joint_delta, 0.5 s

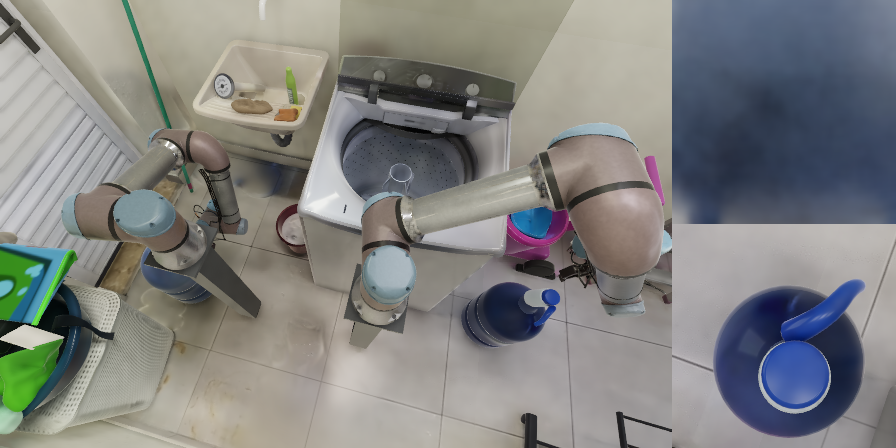R joints 12 -37 91 -143 -91 -97, 275 -926 743, 0 0 -100, -34 94 0, 87. L joints 101 25 84 -172 -64 37, 184 588 252, -49 35 -80, 54 84 3, 88. Camera -240 -242 1788, 43 11 -89, 26 -97 0

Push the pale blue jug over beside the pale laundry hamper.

R500500500500500500501 L541501518474515540499
